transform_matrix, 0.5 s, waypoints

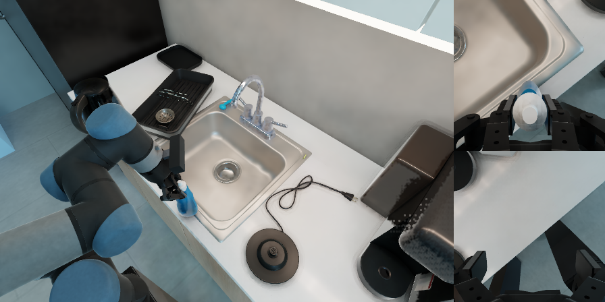R 327 -253 304, -1 -1 -100, -66 -75 1, 85. L 287 322 155, 24 -20 -95, -61 -79 1, 25. Camera 150 -7 746, 43 45 -79, 71 -70 -1
right matrix: 0.750 -0.661 -0.007 0.327 -0.661 -0.750 -0.013 -0.253 0.004 0.014 -1.000 0.304; gripper: 0.085
left matrix: 0.751 -0.614 0.243 0.287 -0.582 -0.789 -0.195 0.322 0.311 0.005 -0.950 0.155; gripper: 0.025

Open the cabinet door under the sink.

right matrix: 0.750 -0.661 -0.007 0.327 -0.661 -0.750 -0.013 -0.253 0.003 0.014 -1.000 0.304
left matrix: 0.751 -0.614 0.243 0.287 -0.583 -0.789 -0.192 0.323 0.310 0.002 -0.951 0.152; gripper: 0.060
